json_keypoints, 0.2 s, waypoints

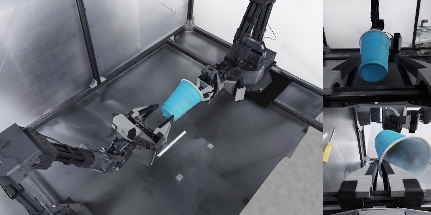R 4 -93 168, 1 100 -5, 0 5 100, 3. L -2 55 227, 0 -99 13, -100 0 1, 57. Camera -390 471 912, 45 -47 -76, -72 -69 0
{"right": {"points": [2.8, -212.6, 173.2, 3.6, -93.3, 156.4, 3.6, -92.2, 179.0]}, "left": {"points": [-1.8, 174.4, 211.4, -39.9, 55.4, 227.8, 36.9, 55.5, 227.1]}}

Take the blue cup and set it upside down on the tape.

{"right": {"points": [2.8, -212.6, 173.1, 3.4, -93.2, 157.7, 3.6, -92.3, 177.7]}, "left": {"points": [-0.4, 173.8, 211.7, -38.5, 54.9, 228.6, 38.3, 55.0, 228.1]}}
